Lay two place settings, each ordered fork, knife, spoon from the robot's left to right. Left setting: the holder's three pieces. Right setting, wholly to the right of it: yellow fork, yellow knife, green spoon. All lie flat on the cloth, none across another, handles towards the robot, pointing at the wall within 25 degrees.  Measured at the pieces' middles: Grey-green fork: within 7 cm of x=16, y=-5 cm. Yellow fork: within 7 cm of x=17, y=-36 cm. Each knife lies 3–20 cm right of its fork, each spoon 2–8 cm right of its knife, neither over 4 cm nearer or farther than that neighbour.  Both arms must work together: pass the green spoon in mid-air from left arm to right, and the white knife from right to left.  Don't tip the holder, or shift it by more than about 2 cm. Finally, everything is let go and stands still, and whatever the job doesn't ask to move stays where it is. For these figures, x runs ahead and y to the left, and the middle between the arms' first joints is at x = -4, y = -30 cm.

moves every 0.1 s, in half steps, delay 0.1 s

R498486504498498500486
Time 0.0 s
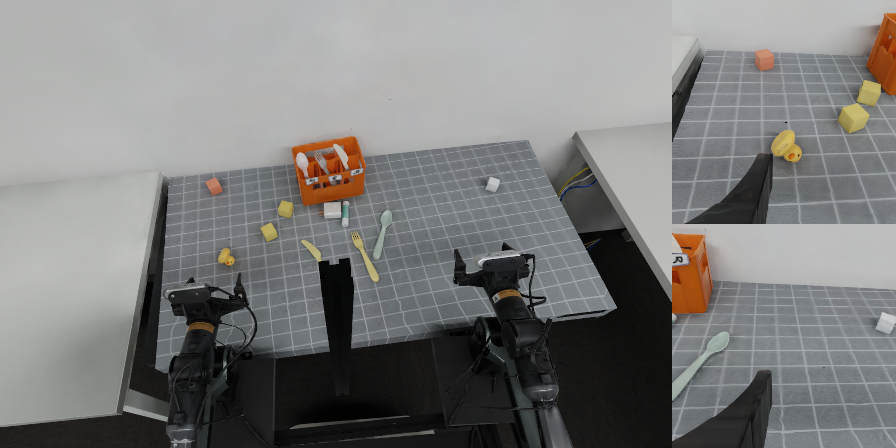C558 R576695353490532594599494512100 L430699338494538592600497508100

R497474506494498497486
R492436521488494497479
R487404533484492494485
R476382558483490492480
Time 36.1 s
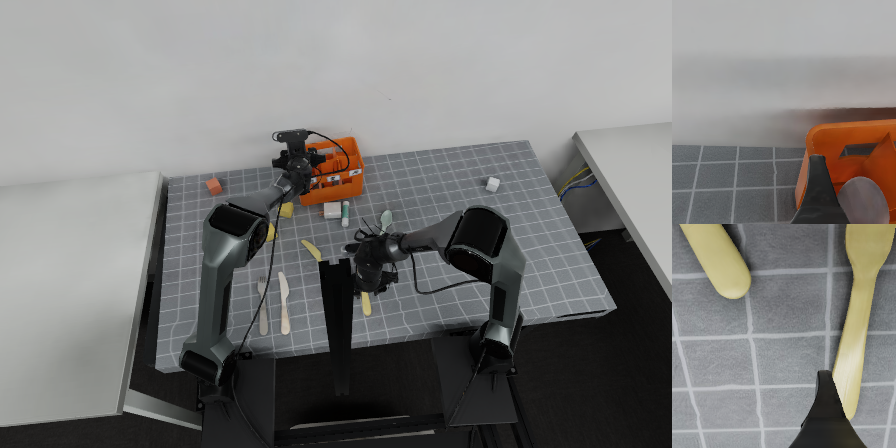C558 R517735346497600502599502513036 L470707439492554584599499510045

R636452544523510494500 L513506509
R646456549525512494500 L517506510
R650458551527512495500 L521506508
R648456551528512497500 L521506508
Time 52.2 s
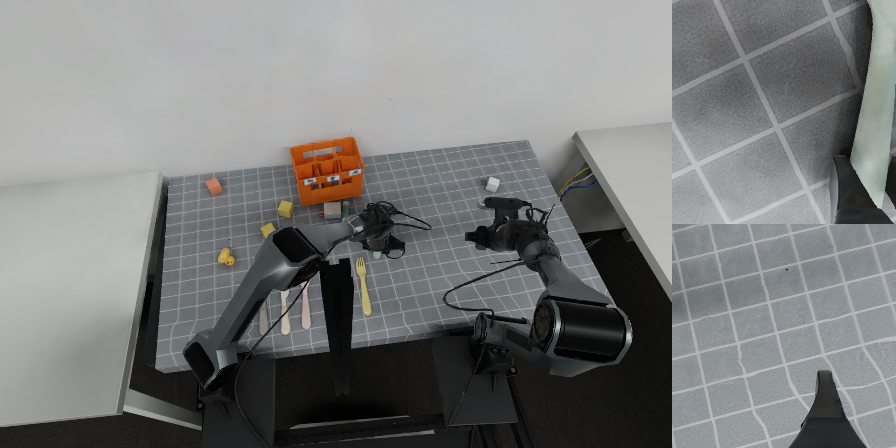C558 R588710369504588547600500493036 L526745380510597520596497471020

L498504496
L498504496
L498504498
L498504498
L498502498
L498502498
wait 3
R496498504498504504507 L498492498
R491498507495508506507 L498482498
R476496518486518517506 L499456494500502500490
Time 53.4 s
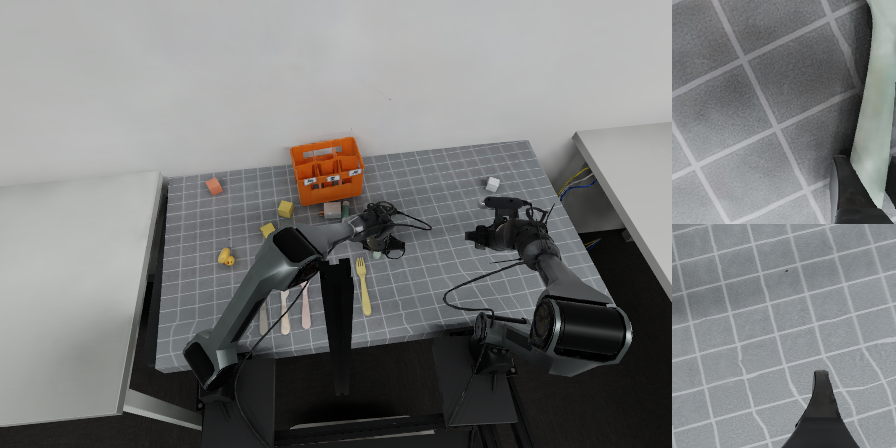C558 R588709370503588547600501491043 L526745380510597520595497470020

R461496524479524526500 L501432490500506502490
R447494529471532533505 L508410481506518503490
R434494532466540537500 L519390476510530503490
R423496530462544538505 L529390467516546502490
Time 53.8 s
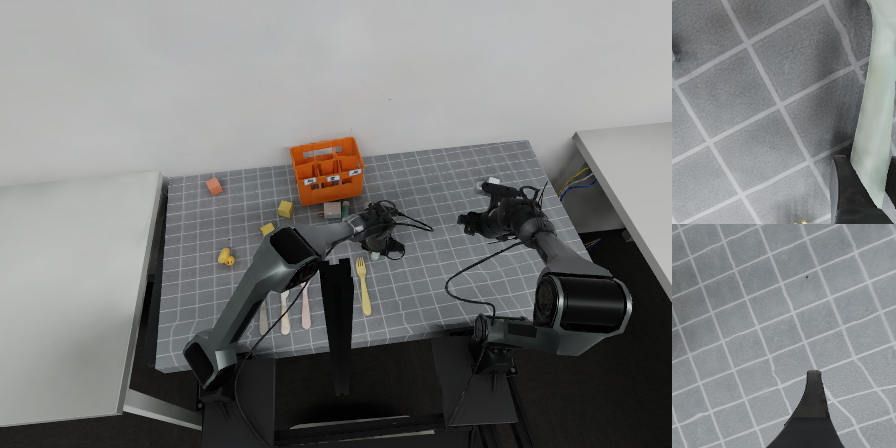C558 R581708377495593535596514475049 L525738376507598519592501462020

R417496528458546536500 L532400459520556504490
R409498521455544532505 L528414459519556506490
R404498514451544529500 L526422460519552506490
R409500507453540523500 L519434476516538504490
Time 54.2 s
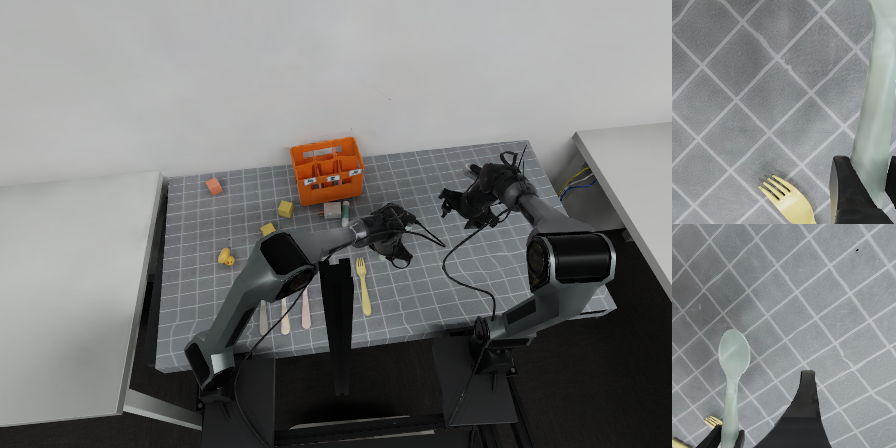C558 R567707384484597516582522448055 L530728367510597523576508435020

R415500501454536519500 L514442485512526501490
R436500496464526514500 L508454499508514497490
R455500491473518509500 L504460504506504497490
R477500488483510504500 L503462508507500495490
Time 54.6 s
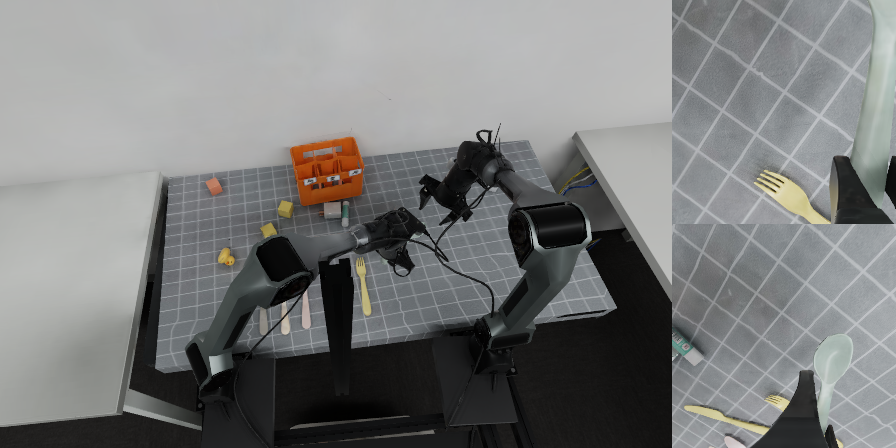C558 R555707386476597502569518430055 L531726365510596524567512426020

R491498487490504501500 L505462509507500495490
R497498488494500499500 L505462509505500494490
R499500490 L507462509505498492490
R499500490 L505468509505498494490
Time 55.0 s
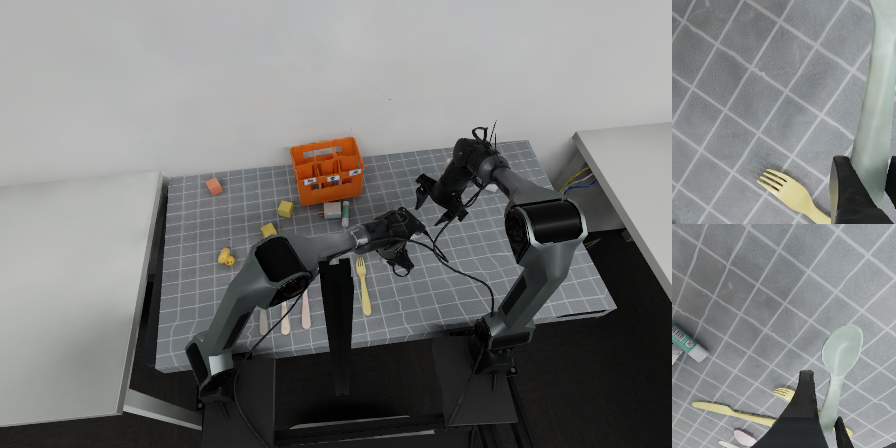C558 R554707386476597500568517429055 L531724365511596525566512426020

R499500490 L505478507
R499500492 L503486506
R500500496 L502494502
hold
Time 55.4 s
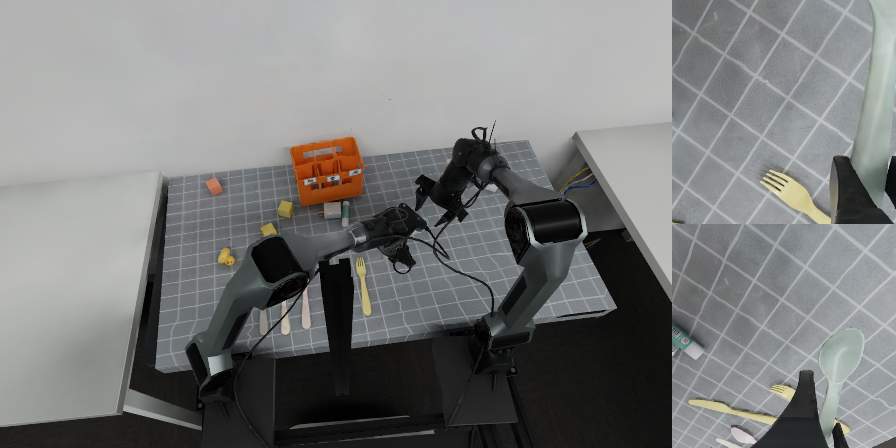C558 R554707385476597498569516429055 L532721366512596527567512426020

hold
hold
R498510500
R494520501500498502500
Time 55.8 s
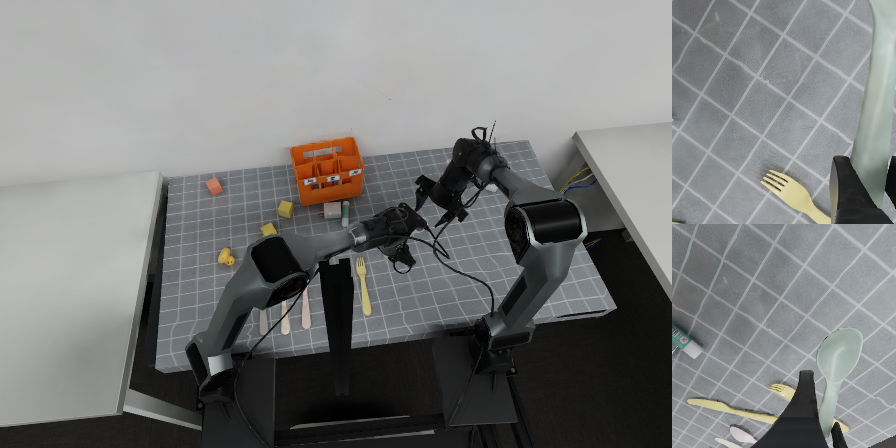C558 R554707385476597498569515429055 L532721366512596527567512427020

R488540501502496502500
R484558500502494504500
R484560500504494504500
R484554502
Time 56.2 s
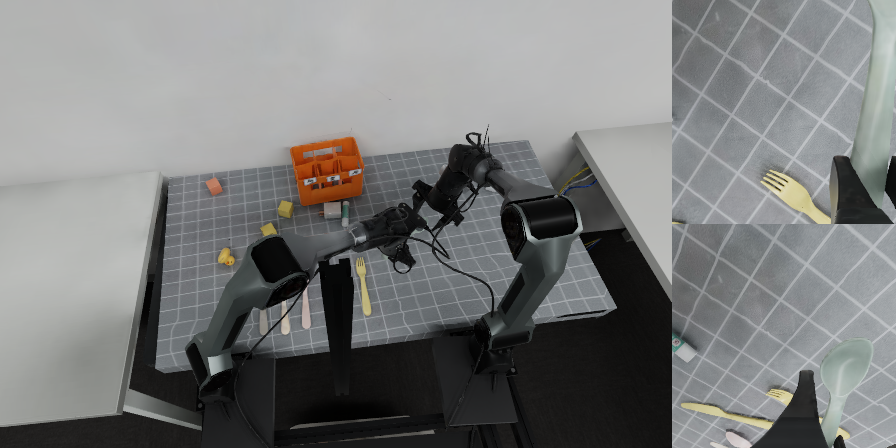C558 R552714384475597496570516430055 L532721366512596527567512427020

R490538503
R492526501
R496514500
R498510498
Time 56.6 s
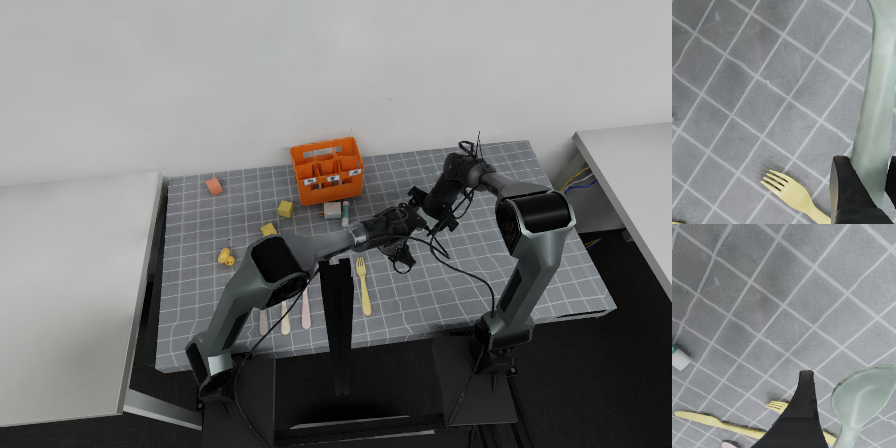C558 R551719385474597497570517431055 L532721366512596527567512427020

R498506498
R500506498
R500506498
R500506498
R500504500500500500460
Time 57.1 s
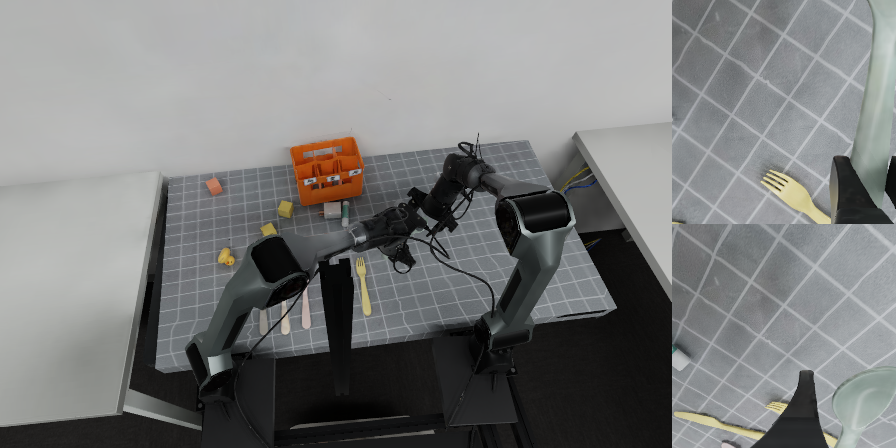C558 R550719385474597497570517431055 L532721366512596527567512427020

R500502500500500500460
R500502500500500500460
R500502500500500500469
R500502500500500500469
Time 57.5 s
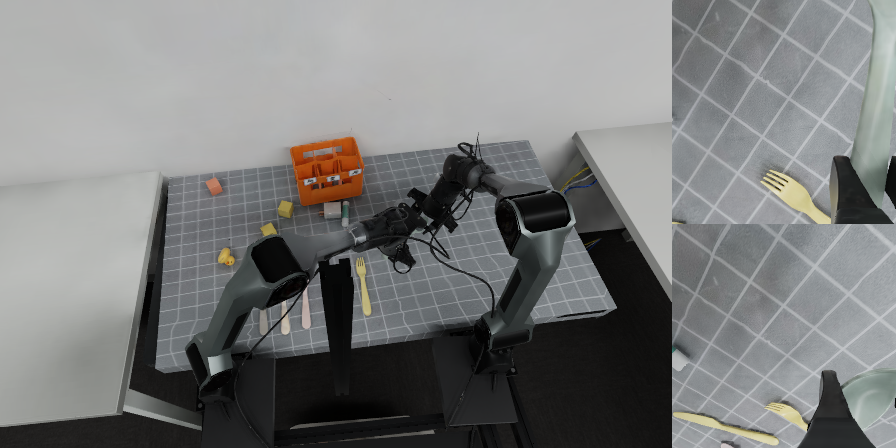C558 R550719384474597497570517431032 L532721366512596527567512427020

R500500500500500500469
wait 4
L500500500500500500522
L500500500500500500522
L500500500500500500516
hold
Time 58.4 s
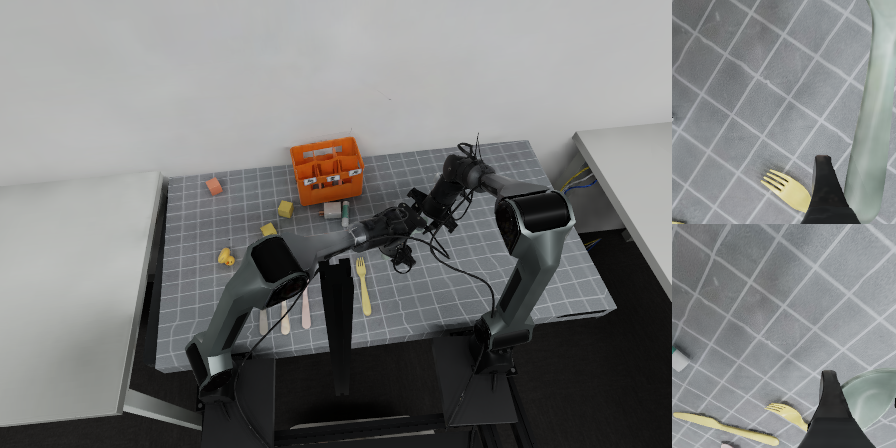C558 R550719385474597498570517431032 L532721366512596527567512427041

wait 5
L500492498
L498484496
R496504496498492498490 L489470491498494500500
R493508491498486498490 L481460488496490500500
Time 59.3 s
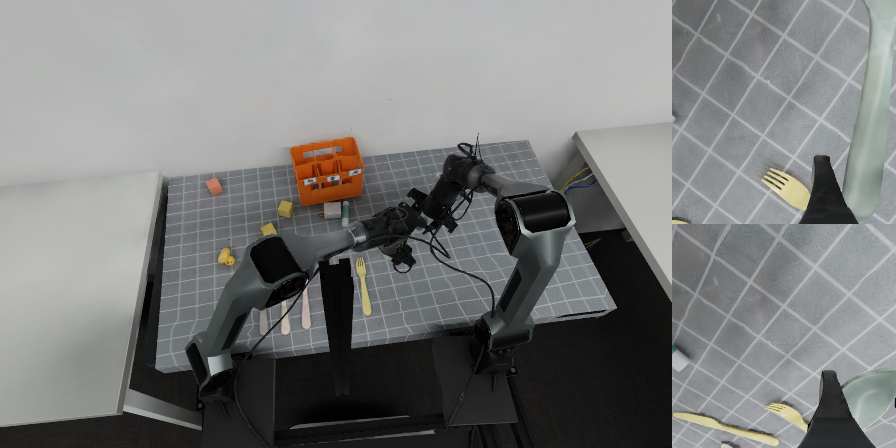C558 R550720384474597497571517431032 L531719365512595527567512427041

R484518482497466494490 L463470490492472497500
R479526474495450489490 L448488493486458497500
R473534465491434487490 L432512497482442496500
R472534463491426485490 L420532500478434498500
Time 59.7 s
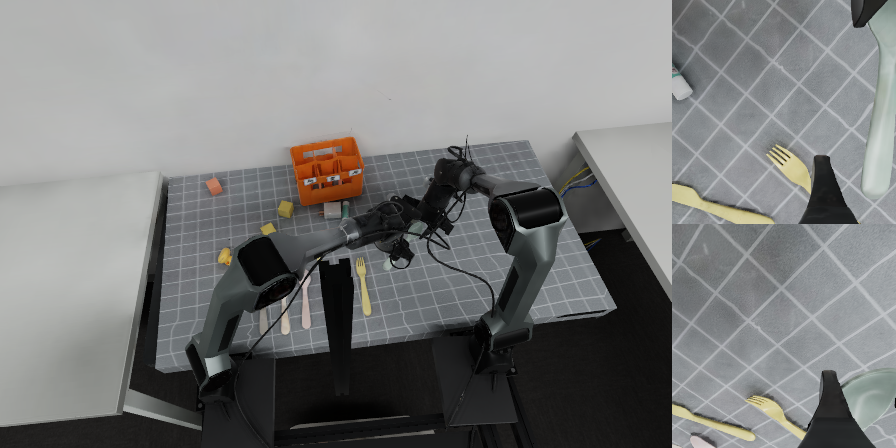C558 R546724380479597489585513449032 L526714365510596527580508440041

R470534463491422485490 L415540501476430498500
R470534463491422485490 L417540502476428496500
R473538465491428487490 L419536502476428496500
R477542470493432487490 L420536500478428496500
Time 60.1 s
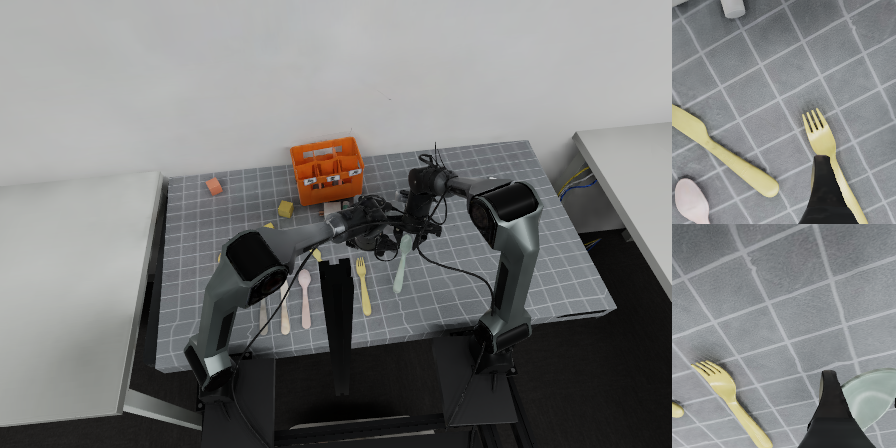C558 R540731373493597477599504489032 L513719366503598519597502476041

R484546478495450489490 L420536498478428496495
R491548489497466494490 L420536498478428496495
R496542502500482496490 L420536498479428494500
R497536508502492498490 L422536500479428494500
